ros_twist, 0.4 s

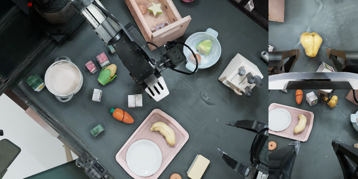R -4 -176 191, -17 70 -70, 97 26 2, 62. L 6 71 38, 16 -3 -99, -26 -97 -1, 63. Camera -107 17 731, 9 9 -99, 66 -75 -1

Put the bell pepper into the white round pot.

right_twist: {linear: {x: 0.000, y: -0.001, z: 0.000}, angular: {x: 0.00, y: 0.00, z: 0.00}}
right_gripper: {position: 0.063}
left_twist: {linear: {x: 0.002, y: 0.001, z: -0.024}, angular: {x: 0.00, y: 0.00, z: 0.00}}
left_gripper: {position: 0.063}
